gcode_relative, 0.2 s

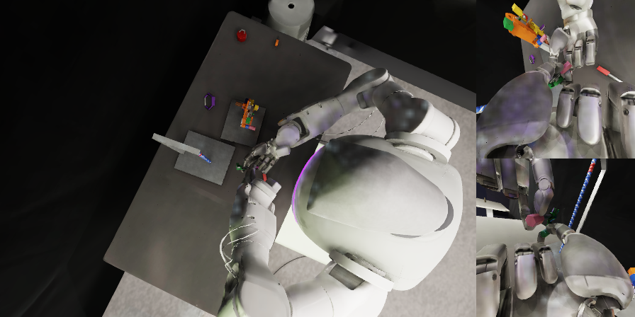R 356 49 129, 40 83 38, 27 -50 82, 10, tips -47 -78 195, -46 -94 195, -29 -70 100, -9 -76 95, 8 -85 85. L 322 35 159, 7 -82 -57, -18 55 -82, 10, tips -41 88 189, -41 105 190, -23 78 97, -4 79 90, 17 85 83. Camera 347 107 1089, 4 -9 -100, -90 -44 0

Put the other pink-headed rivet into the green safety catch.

T1 G91 G1 X-2.5 Y-1.4 Z-0.2 A0.0 B0.0 C0.0 S0.0
T2 G91 G1 X0.0 Y0.0 Z0.0 A0.0 B0.0 C0.0 S0.0
